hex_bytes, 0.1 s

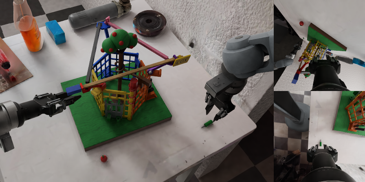R 303 779 463, 2 100 1, -57 0 82, 30. L -137 729 489, 74 32 59, -67 43 61, 36. Camera 845, 6 81 58, 100 -8 0

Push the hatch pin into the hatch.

7FC7FA806800800800B6D800800800800800800A3F
